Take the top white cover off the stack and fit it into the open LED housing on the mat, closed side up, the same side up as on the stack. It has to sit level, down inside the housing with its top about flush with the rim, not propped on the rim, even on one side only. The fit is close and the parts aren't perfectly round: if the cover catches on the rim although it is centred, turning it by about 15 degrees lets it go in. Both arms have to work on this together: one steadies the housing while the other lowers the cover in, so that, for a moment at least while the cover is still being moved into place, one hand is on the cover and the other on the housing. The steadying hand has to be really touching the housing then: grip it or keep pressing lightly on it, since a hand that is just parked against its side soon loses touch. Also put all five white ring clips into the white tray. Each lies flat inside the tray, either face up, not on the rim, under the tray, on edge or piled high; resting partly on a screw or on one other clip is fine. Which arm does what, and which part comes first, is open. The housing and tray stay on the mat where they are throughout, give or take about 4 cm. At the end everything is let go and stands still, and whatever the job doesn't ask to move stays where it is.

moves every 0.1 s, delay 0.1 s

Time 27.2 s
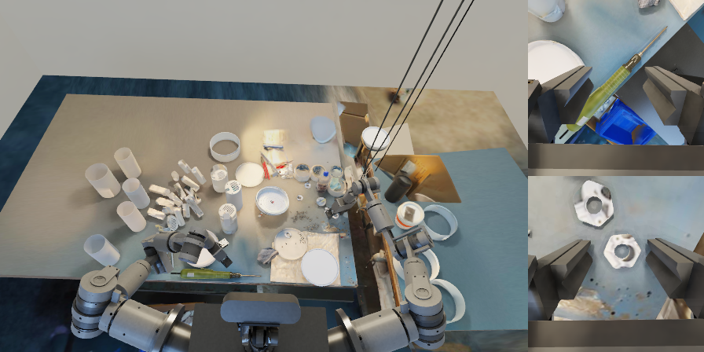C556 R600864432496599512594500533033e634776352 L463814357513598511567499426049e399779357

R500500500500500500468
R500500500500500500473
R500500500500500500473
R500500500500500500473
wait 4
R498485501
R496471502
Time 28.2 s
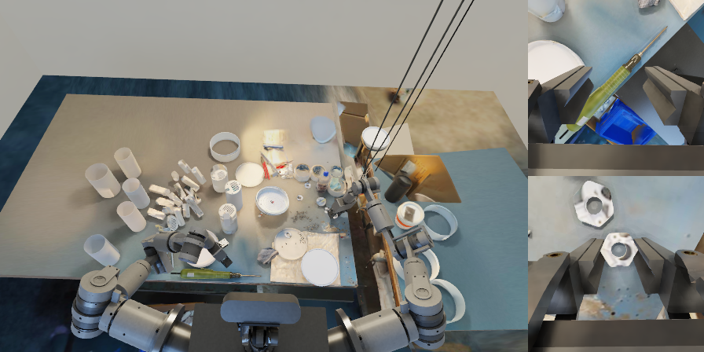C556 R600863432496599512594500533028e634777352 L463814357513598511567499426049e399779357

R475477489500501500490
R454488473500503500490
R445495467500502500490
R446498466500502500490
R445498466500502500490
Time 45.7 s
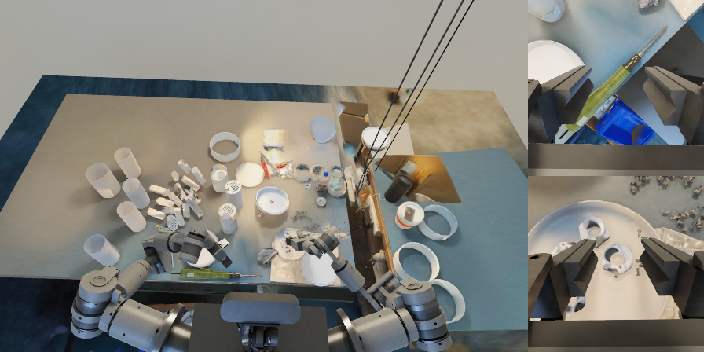C556 R545854398490586551598499521042e614805314 L463814357513598511567499426049e399779357

R509474545507505501500
R512486555509506501492
R513497560511507502492
R514501561512508501488
R515502561512508501495
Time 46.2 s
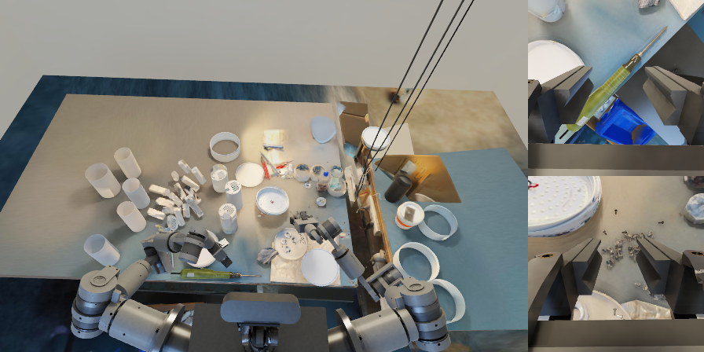C556 R551846424494576565600499510033e612802322 L463814357513598511567499426049e399779357

R513501561512507501492
R513501560511507501494
R511504550508506500493e492490519
R508505540506504500500
R505506533504501500500
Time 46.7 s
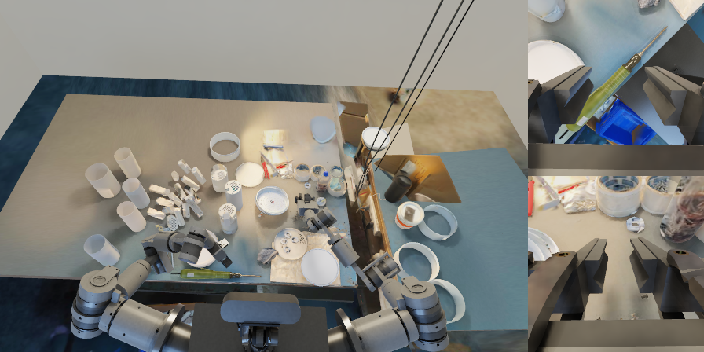C556 R559848456503561579600500496021e609797332 L463814357513598511567499426049e399779357

R504509529
R504511527
R503511526
R502510523
R502509521
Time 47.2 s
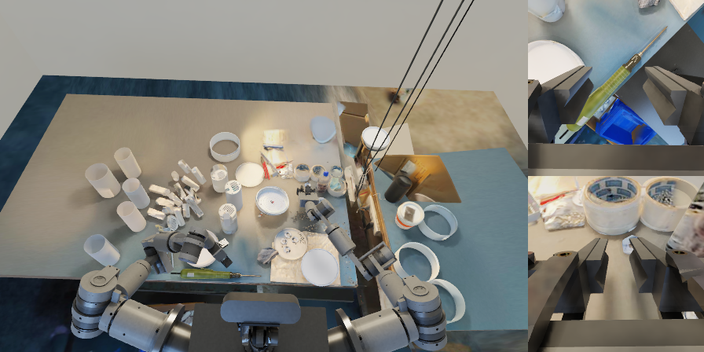C556 R562853470503560580600500496021e605792339 L463814357513598511567499426049e399779357

R500504512
R499500503
hold
hold
hold
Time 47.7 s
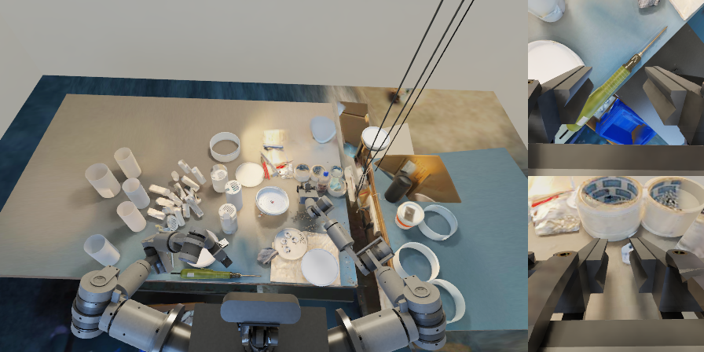C556 R563855474504560580600500496021e602789343 L463814357513598511567499426049e399779357

R502504506500501500500
R503507512
R503508512499501500500
R502508510
R500507506
R500507502
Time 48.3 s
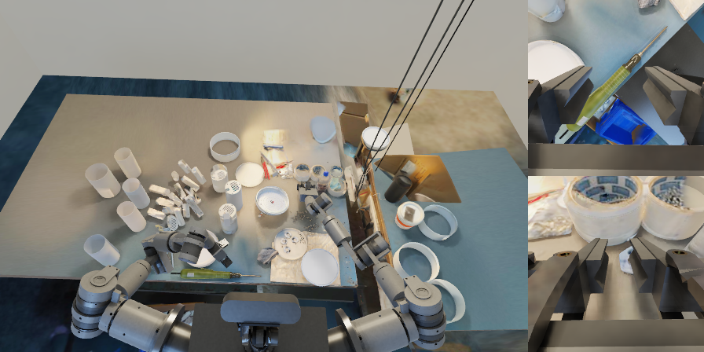C556 R564859479504561579600500494021e599786346 L463814357513598511567499426049e399779357

R500504500
hold
hold
hold
R501503501
R502505502
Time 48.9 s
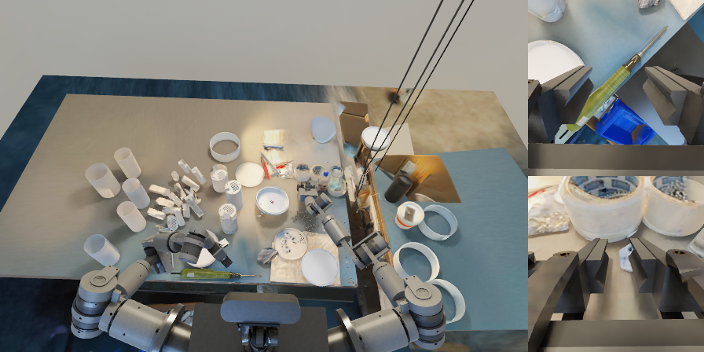C556 R564861479504561579600500494021e598785347 L463814357513598511567499426049e399779357

R498502494
R495500486
R494501482
R494501482
R494501482
